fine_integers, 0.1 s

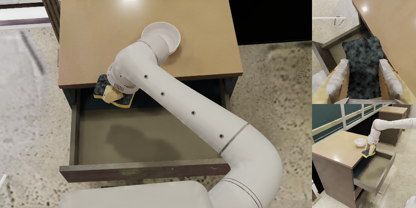R 599 68 62, 22 36 -91, 86 -52 0, 58. Camera 58 -15 1055, 44 -4 -90, -8 -100 0
59926,6821,6185,-25056,-14145,-5585,5768

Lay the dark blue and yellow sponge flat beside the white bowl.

61304,6979,6298,-25059,-14100,-5599,4238
